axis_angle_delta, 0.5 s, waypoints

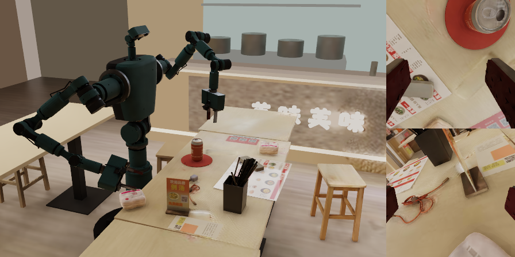R 248 -454 127, 94 22 -27, 7 -89 -46, 74. L 416 63 260, -3 -3 -100, -79 61 1, 50. Camera 951 -1672 868, -32 88 -34, 94 35 0

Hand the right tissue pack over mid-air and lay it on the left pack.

right position: -10.7 -0.8 -0.9; rotation: 0.99 0.10 -0.11 35.3; gripper: 7.4
left position: 0.0 0.0 0.0; rotation: -0.13 -0.94 0.32 0.3
